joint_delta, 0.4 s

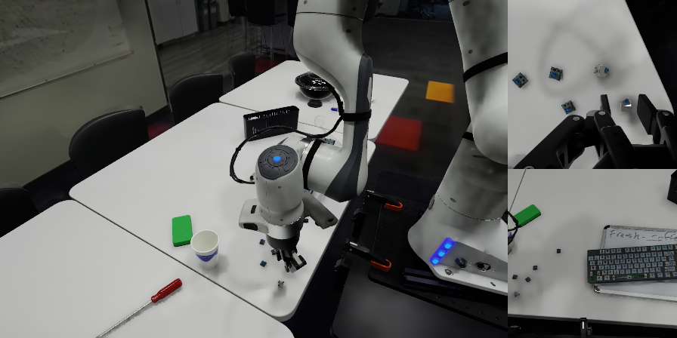R joints -10 32 28 -148 -73 156 25, 311 163 73, -3 -15 -99, -87 49 -4, 34. Camera 154 567 689, 41 -68 -60, -87 -50 -2

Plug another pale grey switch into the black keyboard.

R522575467545421539590501
